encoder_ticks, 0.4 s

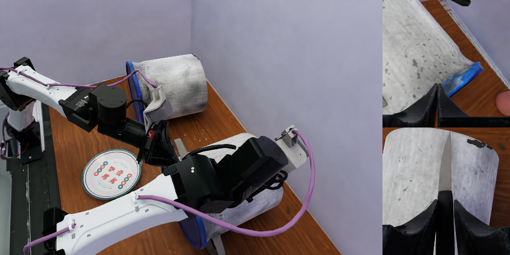R joints -4 130 143 -50 -24 5, 577 -280 270, 77 34 -55, 19 -93 -31, 17. L joints -52 127 122 -10 -10 -21, 426 -189 273, 74 -63 -24, -56 -77 32, 0. Camera 319 -508 786, 26 60 -75, 92 -40 0
2000,3523,3677,1474,1775,2107,17,1462,3492,3441,1930,1936,1808,0

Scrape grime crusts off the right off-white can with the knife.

1998,3495,3703,1445,1792,2110,0,1453,3501,3483,1947,1930,1811,0
